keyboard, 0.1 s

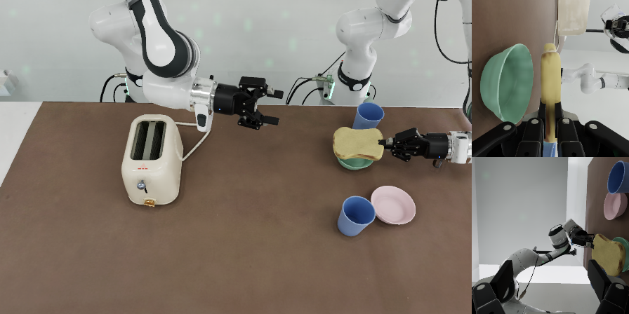R 116 608 586, 97 0 -22, -1 100 -2, 87. L 434 786 619, -96 20 20, -20 -98 1, 11. Camera 884, 1 81 59, 100 -1 0

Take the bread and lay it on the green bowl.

R> r1 L> f1 x10
